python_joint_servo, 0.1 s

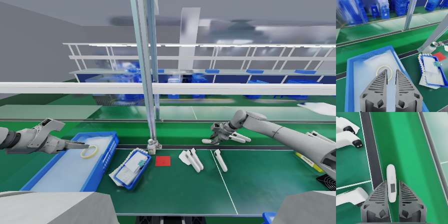R joints -47 -64 -35 -98 -5 -29 60, 410 -337 26, 30 20 -93, 94 -22 26, 39. L joints 122 53 -65 -124 -32 64 -53, 233 500 193, 54 -20 -82, -35 -94 -1, 32. Base. Camera -115 26 642, 84 0 -54, 0 -100 0
right.servo_j([-0.816, -1.124, -0.606, -1.719, -0.088, -0.501, 1.052])
right.gripper.move(0.039)
left.servo_j([2.124, 0.921, -1.135, -2.156, -0.552, 1.114, -0.922])
left.gripper.move(0.032)
base.move(0.000, 0.000, 0.000)

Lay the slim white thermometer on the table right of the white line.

right.servo_j([-0.817, -1.118, -0.611, -1.710, -0.088, -0.496, 1.047])
left.gripper.move(0.034)
base.move(0.000, 0.000, -0.001)
